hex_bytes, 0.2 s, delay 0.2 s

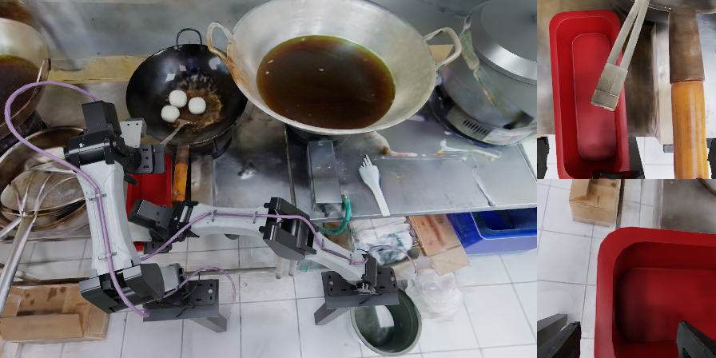R -344 873 302, -62 78 8, -15 -21 97, 54. L -314 676 428, -2 89 45, 100 -2 7, 90. Camera 991, 0 87 49, 100 0 0

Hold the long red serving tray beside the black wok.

8018018AC80080C7FE630800800800800800800000
